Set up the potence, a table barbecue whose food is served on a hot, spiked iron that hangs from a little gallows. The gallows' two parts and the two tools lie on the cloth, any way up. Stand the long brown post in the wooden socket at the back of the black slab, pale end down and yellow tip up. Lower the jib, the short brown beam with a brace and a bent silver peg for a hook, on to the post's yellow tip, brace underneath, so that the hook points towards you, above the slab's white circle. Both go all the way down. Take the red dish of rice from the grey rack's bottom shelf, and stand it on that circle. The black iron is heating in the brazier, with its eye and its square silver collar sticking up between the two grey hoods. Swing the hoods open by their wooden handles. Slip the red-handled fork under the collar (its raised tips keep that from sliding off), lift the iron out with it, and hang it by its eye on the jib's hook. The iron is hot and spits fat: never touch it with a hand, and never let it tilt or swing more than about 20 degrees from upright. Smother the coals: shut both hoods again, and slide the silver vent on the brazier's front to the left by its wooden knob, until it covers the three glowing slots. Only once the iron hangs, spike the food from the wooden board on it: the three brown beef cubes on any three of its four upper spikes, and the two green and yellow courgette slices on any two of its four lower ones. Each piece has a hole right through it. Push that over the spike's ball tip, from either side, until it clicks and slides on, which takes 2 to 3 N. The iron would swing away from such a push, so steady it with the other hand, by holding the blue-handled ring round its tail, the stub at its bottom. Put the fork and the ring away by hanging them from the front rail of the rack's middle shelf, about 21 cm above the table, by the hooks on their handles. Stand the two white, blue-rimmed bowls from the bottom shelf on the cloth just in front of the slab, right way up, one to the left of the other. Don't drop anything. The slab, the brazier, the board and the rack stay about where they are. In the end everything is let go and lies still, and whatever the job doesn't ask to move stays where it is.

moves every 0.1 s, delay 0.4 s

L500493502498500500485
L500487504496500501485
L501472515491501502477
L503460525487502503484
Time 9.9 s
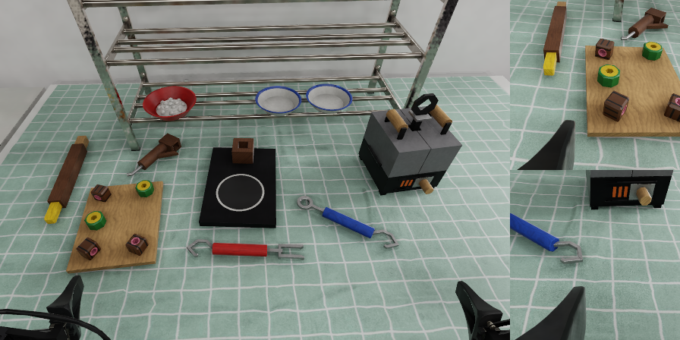C546 R583604296500540592600497502100 L431601295492536593600498509100

L502457541485503503477
L500461551485503503484
L496474552486502502488
L493484548488500500495
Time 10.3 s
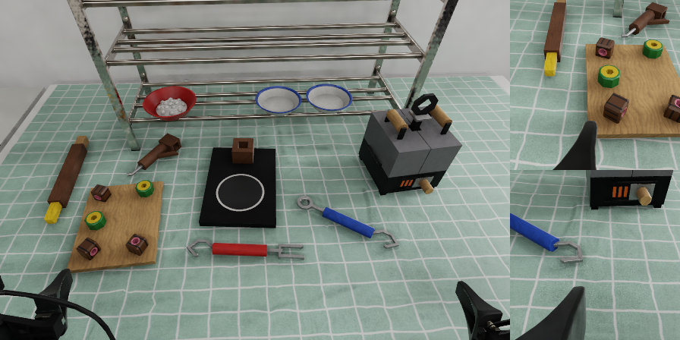C546 R583604296500540592600497502100 L431594298492545589600501509070

L491491544490499500500
L494495530493499500500
L491498530494499500500
L489503534493499499500
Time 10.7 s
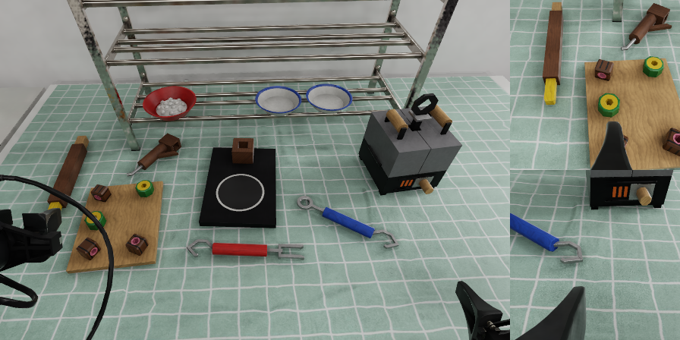C546 R583604296500540592600497502100 L430583313492558581600505505050

L486502540493499499500
L490501530495499499500
L489505529495499499500
L487507532494499499500
